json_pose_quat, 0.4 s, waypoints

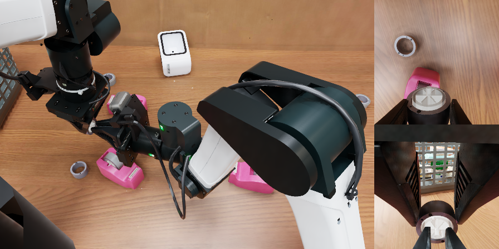R 305 154 122, 28 96 -1, 96 -28 0, 12. L 310 174 137, 3 13 -99, 97 -25 -1, 34. Camera -22 -31 545, 63 1 -78, 2 -100 0
{"right": {"position": [0.305, 0.154, 0.122], "rotation": [0.424, -0.568, -0.428, -0.561], "gripper": 0.012}, "left": {"position": [0.310, 0.174, 0.137], "rotation": [0.045, -0.790, -0.610, -0.051], "gripper": 0.034}}

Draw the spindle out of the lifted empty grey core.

{"right": {"position": [0.305, 0.156, 0.122], "rotation": [0.424, -0.568, -0.427, -0.561], "gripper": 0.011}, "left": {"position": [0.309, 0.174, 0.136], "gripper": 0.028}}
